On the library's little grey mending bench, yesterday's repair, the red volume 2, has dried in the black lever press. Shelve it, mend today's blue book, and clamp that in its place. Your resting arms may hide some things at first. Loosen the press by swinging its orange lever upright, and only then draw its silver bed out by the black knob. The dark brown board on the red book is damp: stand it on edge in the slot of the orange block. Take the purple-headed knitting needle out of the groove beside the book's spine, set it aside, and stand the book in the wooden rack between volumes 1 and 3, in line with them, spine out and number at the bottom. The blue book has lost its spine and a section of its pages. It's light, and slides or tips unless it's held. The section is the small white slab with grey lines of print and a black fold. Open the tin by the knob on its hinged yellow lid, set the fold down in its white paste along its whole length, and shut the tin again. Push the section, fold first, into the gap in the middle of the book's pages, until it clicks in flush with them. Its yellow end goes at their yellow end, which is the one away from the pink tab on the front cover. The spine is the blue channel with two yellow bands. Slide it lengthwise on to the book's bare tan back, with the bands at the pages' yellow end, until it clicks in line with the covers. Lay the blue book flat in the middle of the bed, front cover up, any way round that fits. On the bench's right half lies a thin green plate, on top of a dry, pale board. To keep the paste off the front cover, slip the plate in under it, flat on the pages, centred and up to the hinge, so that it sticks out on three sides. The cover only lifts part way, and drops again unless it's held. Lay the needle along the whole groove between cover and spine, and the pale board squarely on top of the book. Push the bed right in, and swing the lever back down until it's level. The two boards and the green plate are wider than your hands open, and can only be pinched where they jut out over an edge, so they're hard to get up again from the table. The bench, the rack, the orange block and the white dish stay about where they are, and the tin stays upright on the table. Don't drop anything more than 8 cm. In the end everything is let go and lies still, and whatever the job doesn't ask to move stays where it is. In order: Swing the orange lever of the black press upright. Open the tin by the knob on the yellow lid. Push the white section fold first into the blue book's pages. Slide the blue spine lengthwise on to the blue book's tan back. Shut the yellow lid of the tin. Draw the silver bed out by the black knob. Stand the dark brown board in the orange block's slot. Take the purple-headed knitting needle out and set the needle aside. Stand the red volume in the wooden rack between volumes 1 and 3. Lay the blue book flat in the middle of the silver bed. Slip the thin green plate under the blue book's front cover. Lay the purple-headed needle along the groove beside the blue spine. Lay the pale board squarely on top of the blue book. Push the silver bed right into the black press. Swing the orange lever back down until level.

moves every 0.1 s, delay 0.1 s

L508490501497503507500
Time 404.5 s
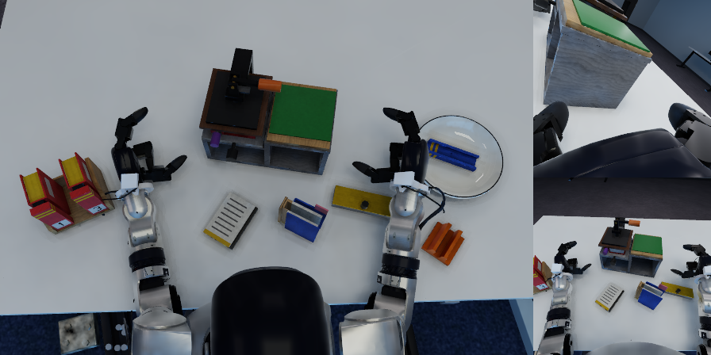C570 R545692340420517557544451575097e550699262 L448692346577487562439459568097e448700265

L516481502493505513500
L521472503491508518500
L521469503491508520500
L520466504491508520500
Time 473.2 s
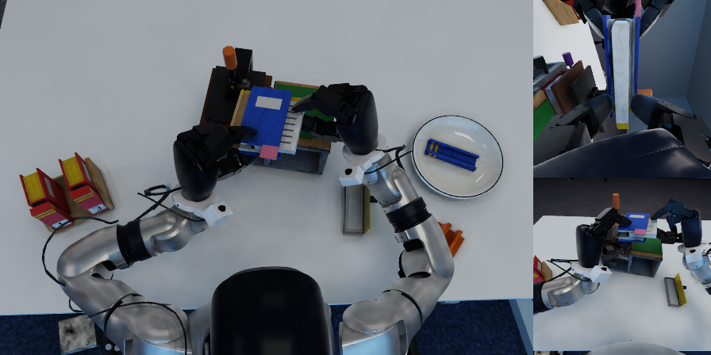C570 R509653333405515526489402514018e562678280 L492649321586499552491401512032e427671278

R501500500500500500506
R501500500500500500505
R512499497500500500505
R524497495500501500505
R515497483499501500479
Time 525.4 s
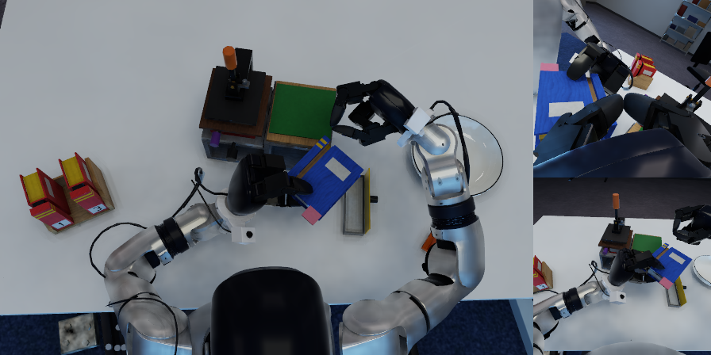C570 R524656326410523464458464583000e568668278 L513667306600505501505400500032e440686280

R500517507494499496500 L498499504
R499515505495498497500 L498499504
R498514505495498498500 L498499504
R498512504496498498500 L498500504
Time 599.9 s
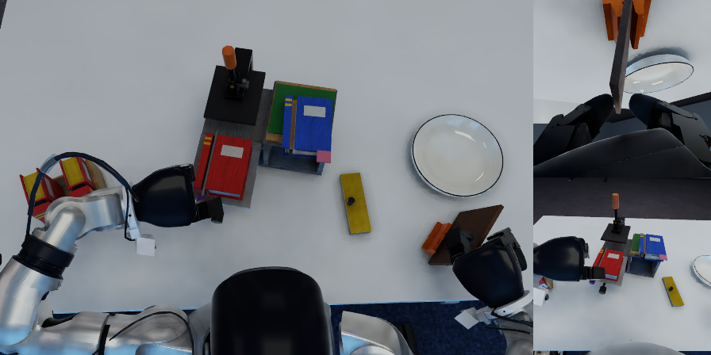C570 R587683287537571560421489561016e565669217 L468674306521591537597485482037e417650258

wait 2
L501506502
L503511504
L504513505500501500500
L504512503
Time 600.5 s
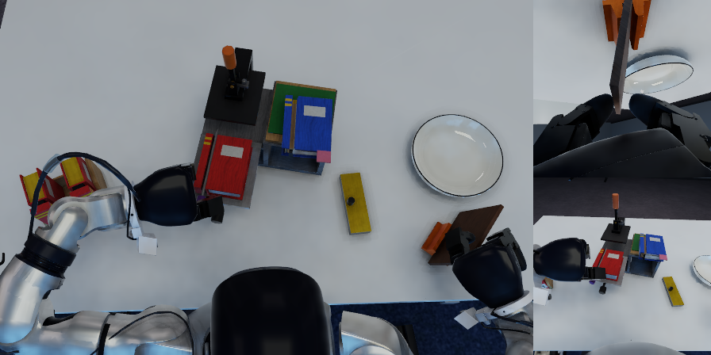C570 R587683287537571560421489561016e565669217 L468676307520590538597485483037e417651259

L503510503
L502509503
L503508503
L502506502
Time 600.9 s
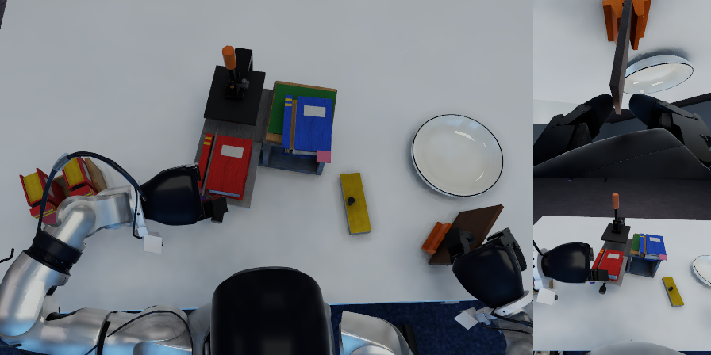C570 R587683287537571560421489561016e565669217 L469680308521590538597485482037e417653261

L502506502
L501506502
L501505501
L501502500
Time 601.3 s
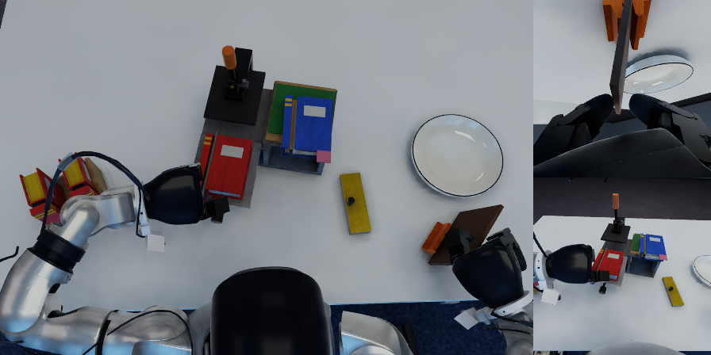C570 R587683287537571560421489561016e565669217 L470681308520590538597485482037e417654262

hold
hold
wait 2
L501501499500501500465
L501500500500501500465
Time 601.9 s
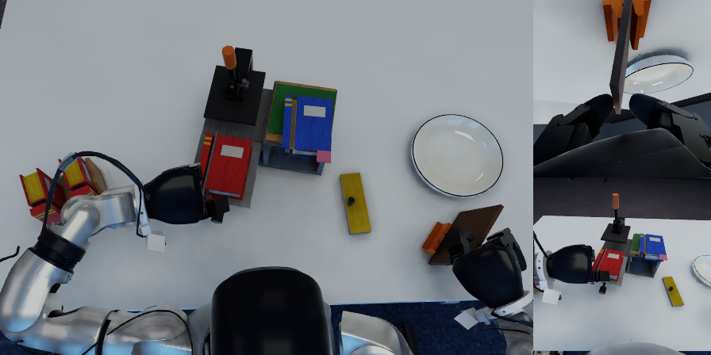C570 R587683287537571560421489561016e565669217 L470682309520590537597485482031e417655262

L500500500500501500478
L500500500500501500489
L500500500500501501489
L500500500500501501489
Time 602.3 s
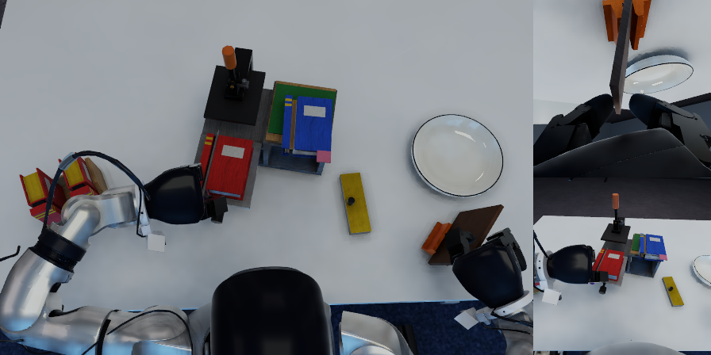C570 R587683287537571560421489561016e565669217 L470682308521590537597485481014e417655262

hold
hold
hold
L500497499
L500493498
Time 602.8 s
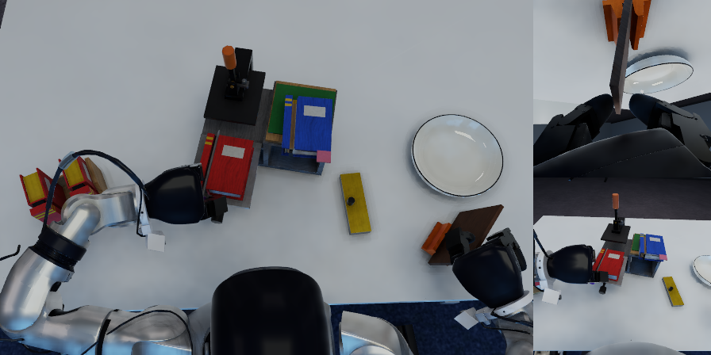C570 R587683287537571560421489561016e565669217 L470682308521591537597486481014e417655262

L500486496
L499482495
L499478494
L500476493
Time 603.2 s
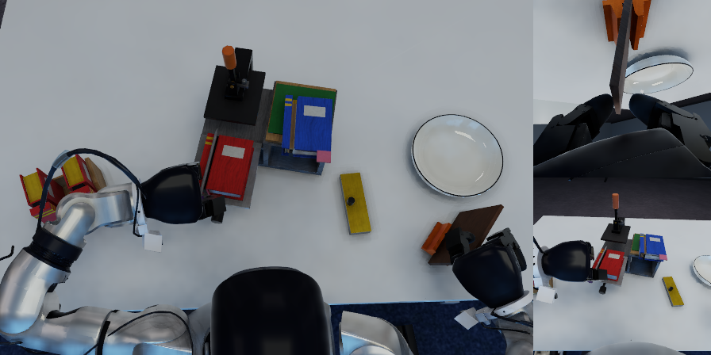C570 R587683287537571560421489561016e565669217 L469678307520591537597486481014e417652261

L486478499501497499490
L473482505501494499490
L463484509501491499490
L474490506501494499490
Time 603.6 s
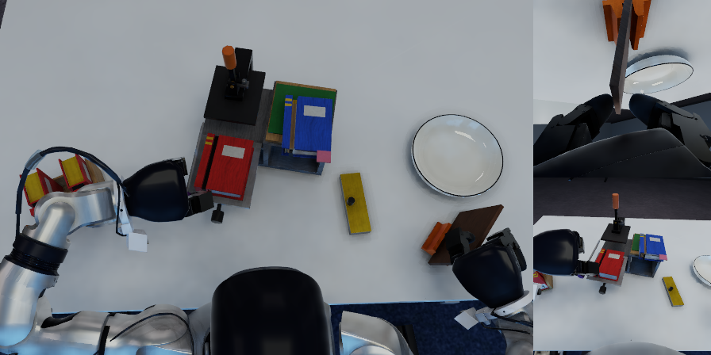C570 R587683287537571560421489561016e565669217 L464671307518591538598487485014e417648258

L473496510501494499490
L470500514501493500490
L462501519502490501490
L471501513501492501490
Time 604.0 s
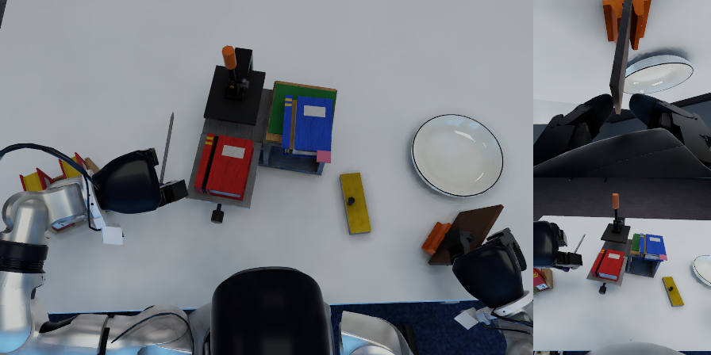C570 R587683287537571560421489561016e565669217 L453669311515590541599487493014e417647257

L474507516501492500490
L475512521502490500490
L471515527502488500490
L478510520503491501490
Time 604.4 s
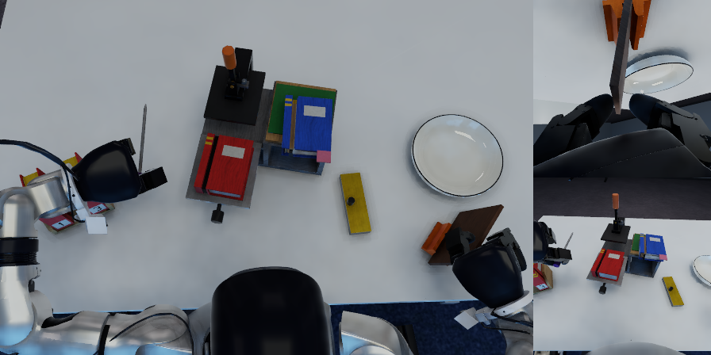C570 R587683287537571560421489561016e565669217 L444673317511590543599487503014e417650259

L486515520502490500490
L493522522502488499490
L495528528502485498490
L496519520502489500490
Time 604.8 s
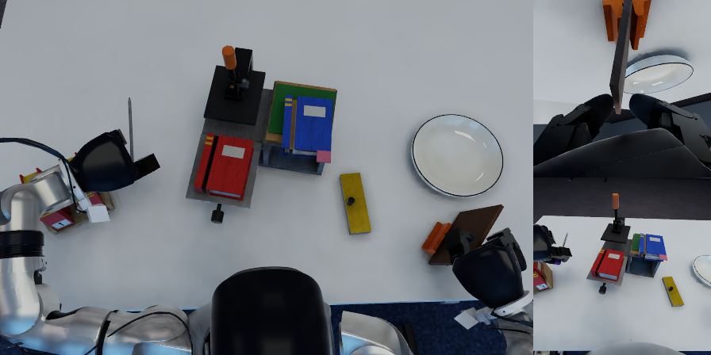C570 R587683287537571560421489561016e565669217 L439680324506589545598486515014e417654262

L503518518502490499490
L509523518501488498490
L516529520501487496490
L511518516502490497490e503522504
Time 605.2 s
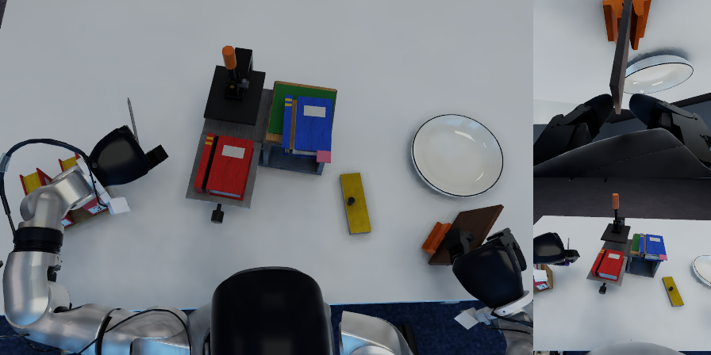C570 R587683287537571560421489561016e565669217 L441690331501589545595484528014e417660264

L511514512502491498490e504521503
L511512511502491499490
L513510511503492498490
L511508509502493498490
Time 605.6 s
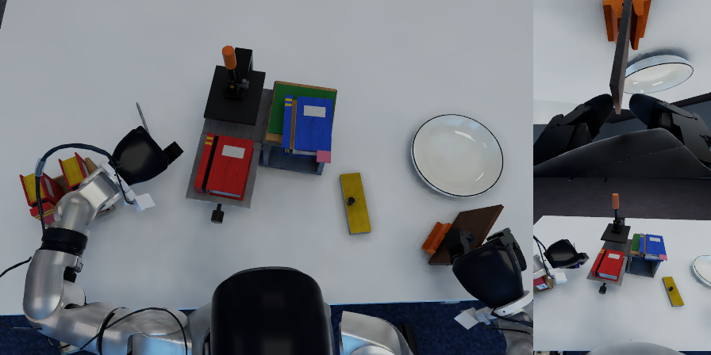C570 R587683287537571560421489561016e565669217 L446698335500590544590481539014e419668265

L508507507502494499490
L505504504501497500490
L504503503501498500490
L504503502
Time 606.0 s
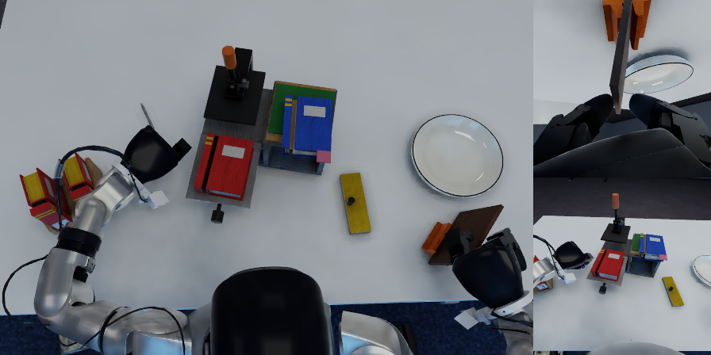C570 R587683287537571560421489561016e565669217 L448701337499589545587479544014e420672266

L505504503501498500490
L505505502501498500490
L505505502501498499490
L505503502
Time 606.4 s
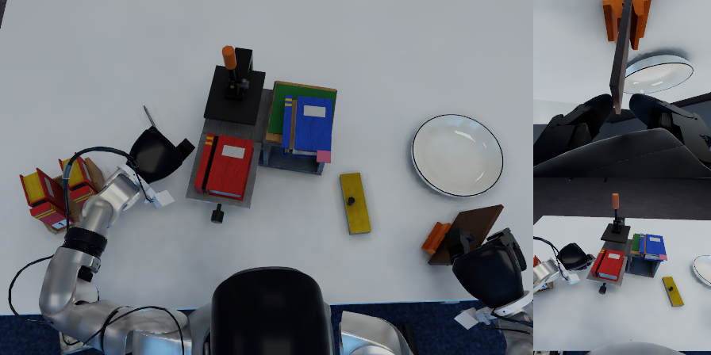C570 R587683287537571560421489561016e565669217 L450703337498590544586479547014e421674267

L503501501
hold
hold
L501497501
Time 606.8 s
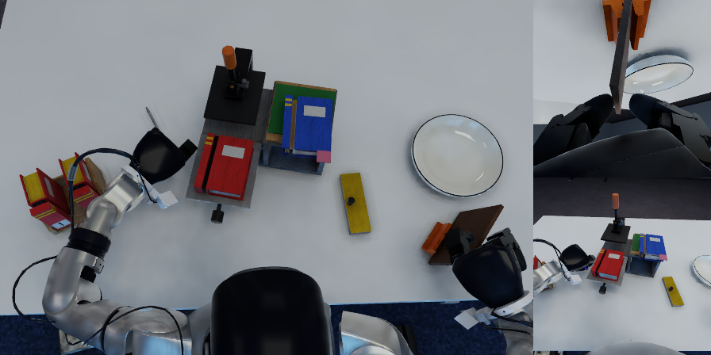C570 R587683287537571560421489561016e565670218 L451704338499590544585478547014e422675267

L501497501
L501498500
L501497500
L501497500
L501497500
L501497501
L501497501
L500498501
L501498501
R506492508506502505500 L500509501
R512484515511505510500 L500520501
R513480526515507515500 L500522501
R511481531515507517500 L499518501
R503481535513504517500 L499510501
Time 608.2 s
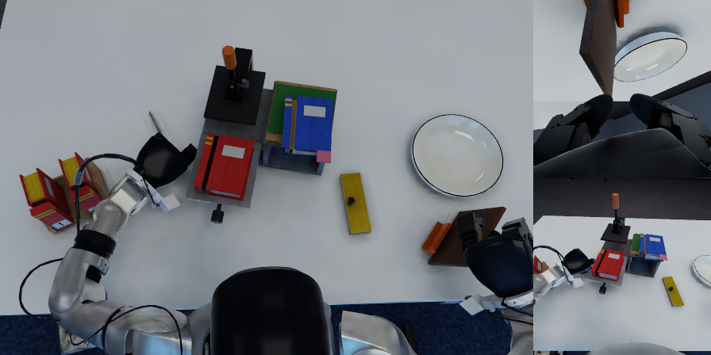C570 R589678293532566568426473562016e567671222 L451710338499589545585478547014e423677267

R498482535511503517500 L499507500
R496486529508501514500 L500508499
R490487529506499513510 L500507499
R485487530505498512510 L500507498
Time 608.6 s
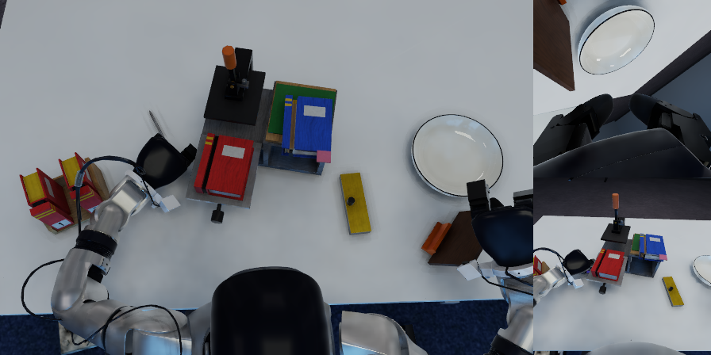C570 R588672305522562575435452559017e571674230 L451711338500588547585476546014e423678268

R481484533506497512508 L501507498
R485490522504497508507 L501507498
R481491521502496506518 L501507498
R476490523501495506517 L501507498
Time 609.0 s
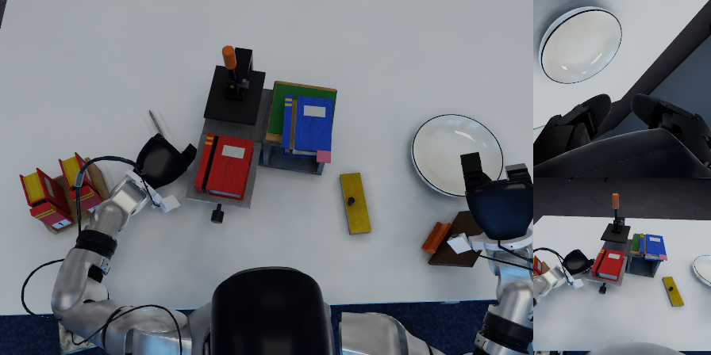C570 R583668314512560579440441555022e573675237 L451711338500588547585475546014e423678268

R469485528502493507514 L501507498
R478491519501495505510 L501507498
R476493516500494504518 L501507498498499501523
R471492518499493503517 L501507498498499501523
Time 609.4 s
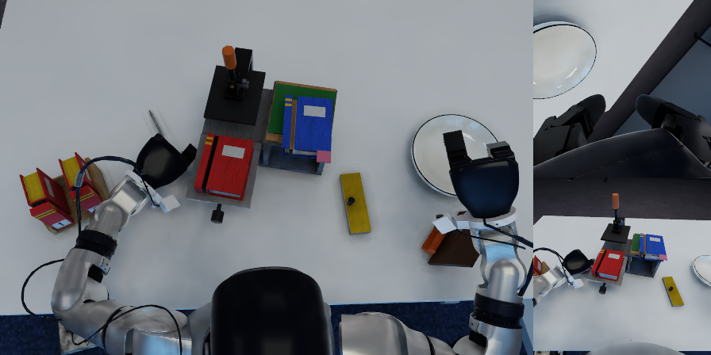C570 R574664321503560580442436550032e575675243 L451710338500588547585475546014e423678268

R464487522500491503514 L501507498498499501517
R475492515499494502510 L499508498497499502513
R474495513498494502517 L498508497497499502511
R469494513498492501516 L498508497497499502509
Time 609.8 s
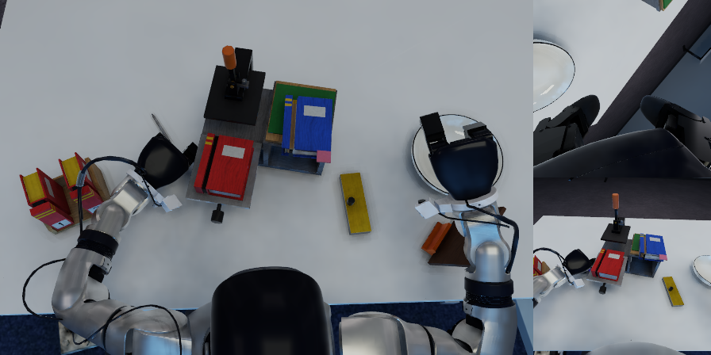C570 R565661327494560580440434546043e575673249 L452710339501588548585474545024e424678268

R461490516498490501513 L498509497497499502508
R473495511498494500509 L497509497497499502508
R472497510497494499517 L497509497497499503507
R468497510496492498515 L497509497497499503507
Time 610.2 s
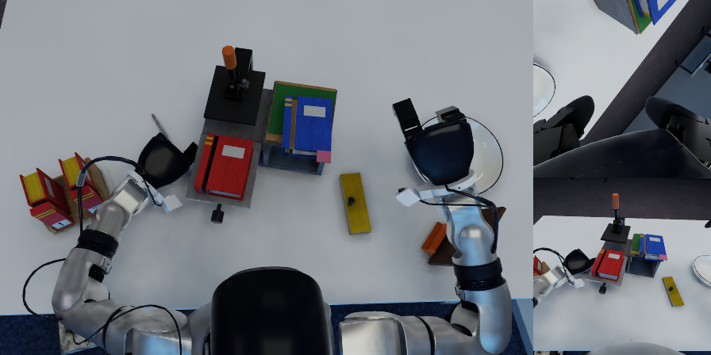C570 R554659331486562577438434542052e575672256 L452710339501588548585474545025e424678268

R460493512496490498513 L497509497497499503507
R473498508496494499510 L497509497497499502507
R472500506496494498517 L497509497497499502507
R467500506495492497516 L497509497497499502507
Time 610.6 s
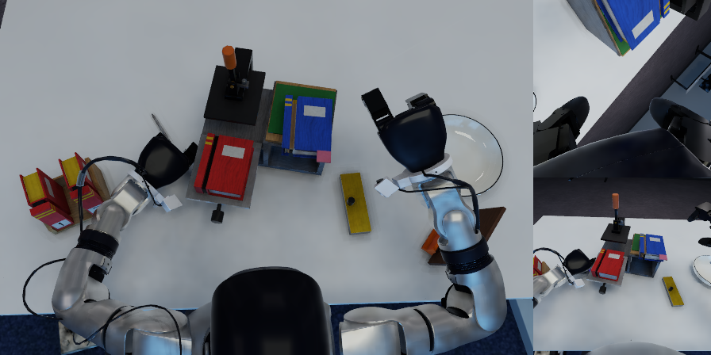C570 R543658334480566573433436539062e574671263 L452710339501587548585474545026e424678268

R458496507495490496513 L497509497497498502507
R472499505496493497509 L497509497497498503507
R472501503495493496517 L497505495497498503507
R467501502495492495516 L496503494497498503506
